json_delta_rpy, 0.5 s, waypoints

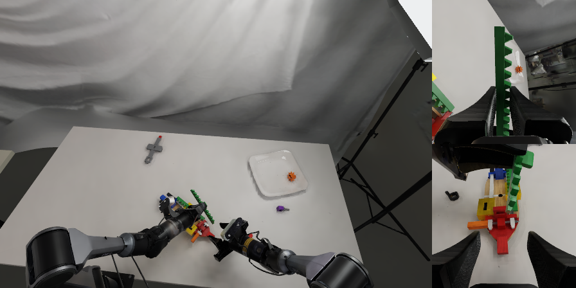R 207 -41 91, 44 73 -52, 81 -57 -11, 55. L 270 25 147, 73 -58 -36, 2 -51 86, 16. Camera -70 -37 919, 64 3 -77, 9 -100 3

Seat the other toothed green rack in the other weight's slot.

{"right": {"position": {"x": -15.1, "y": -11.4, "z": -36.0}, "rotation": {"roll": -11.2, "pitch": 0.1, "yaw": 3.8}, "grip": 0.56}, "left": {"position": {"x": 10.4, "y": -4.1, "z": -30.0}, "rotation": {"roll": 6.6, "pitch": 20.0, "yaw": 1.3}, "grip": 0.00}}
